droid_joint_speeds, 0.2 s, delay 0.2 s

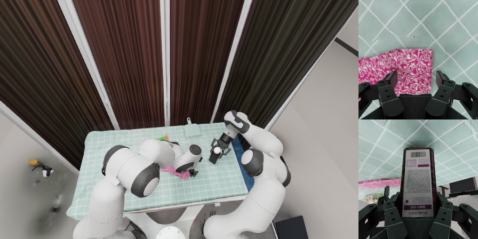R joints -37 54 32 -80 2 81 -12, 523 -285 106, -63 52 -58, -63 -77 -1, 55. L joints -25 28 -14 -126 23 150 -67, 422 -88 28, 3 8 -100, -57 -82 -9, 65. Camera -50 -20 1161, 64 0 -77, 2 -100 2

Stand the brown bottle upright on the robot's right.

[0.02, 0.02, -0.02, -0.01, 0.00, 0.03, -0.01, 0.83, 0.00, 0.00, 0.00, 0.00, 0.00, 0.00, 0.00, 0.24]
